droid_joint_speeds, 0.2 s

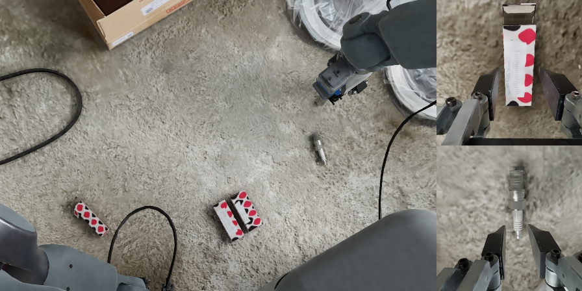R joints -2 43 -93 75 15 -16 -29, 348 -333 29, 0 0 -100, 98 18 0, 24. L joints -9 -67 139 -100 -37 26 -14, 153 257 24, 0 0 -100, -85 53 0, 40. Camera 140 84 1476, 15 -8 -99, -48 -88 0

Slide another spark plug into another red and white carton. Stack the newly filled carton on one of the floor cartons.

[-0.05, 0.05, 0.01, -0.10, 0.01, 0.05, 0.02, 0.76, 0.07, -0.09, 0.03, 0.11, -0.09, -0.07, -0.04, 0.61]
